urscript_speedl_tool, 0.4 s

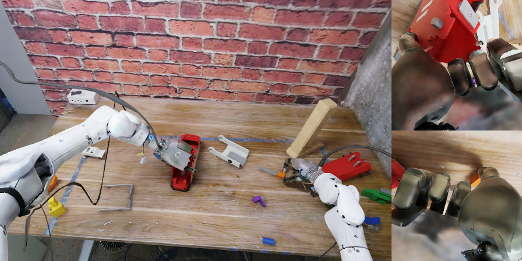R 352 868 554, -39 90 19, -42 1 -91, 28, tips 0 -142 245, 1 -179 247, 12 -136 156, 36 -137 150, 50 -146 133. L -54 800 559, 10 87 49, 98 0 -20, 73, tips -49 131 231, -50 220 227, -16 150 130, 6 152 125, 21 163 111. Camera 880, 0 74 68, 100 0 0

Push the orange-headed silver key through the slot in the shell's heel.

speedl(in_tool([-0.001, -0.001, 0.001, 0.00, 0.00, 0.00]), a=5) # right
rq_move(180) # right
set_thumb([0.000, 0.000, 0.000]) # right
set_index([0.000, 0.000, 0.000]) # right
set_middle([0.000, 0.000, 0.000]) # right
set_ring([0.000, 0.000, 0.000]) # right
set_little([0.000, 0.000, 0.000]) # right
speedl(in_tool([0.000, 0.000, 0.000, 0.00, 0.00, 0.00]), a=5) # left
rq_move(176) # left
set_thumb([0.000, 0.000, 0.000]) # left
set_index([0.000, 0.000, 0.000]) # left
set_middle([0.000, 0.000, 0.000]) # left
set_ring([0.000, 0.000, 0.000]) # left
set_little([0.000, 0.000, 0.000]) # left
